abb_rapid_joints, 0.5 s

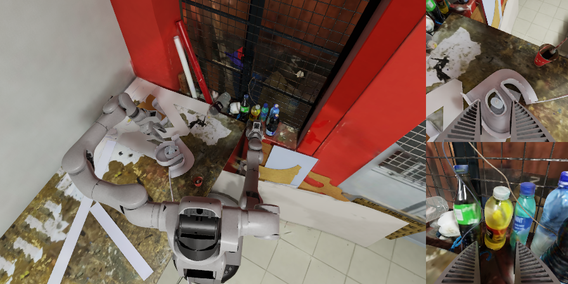R joints -57 7 8 -77 -11 -29 3, 746 -262 111, 86 -7 -50, -7 -100 2, 59. L joints -3 76 75 -99 -24 23 -77, 501 265 290, 2 -42 -91, -100 -5 0, 49. Camera -183 -50 1529, 47 3 -88, 7 -100 1
T_ROB_R: MoveAbsJ [-56.5,6.8,7.9,-77.0,-10.9,-29.5,3.3], vmax, fine, tool0;
T_ROB_R: g_MoveTo 58.6;
T_ROB_L: MoveAbsJ [-2.8,75.6,75.1,-98.7,-23.5,22.6,-77.4], vmax, fine, tool0;
T_ROB_L: g_MoveTo 49.2;

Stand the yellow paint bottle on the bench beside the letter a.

T_ROB_R: MoveAbsJ [-54.6,6.7,8.4,-74.2,-10.0,-28.7,2.6], vmax, fine, tool0;
T_ROB_R: g_MoveTo 59.0;
T_ROB_L: g_MoveTo 50.4;
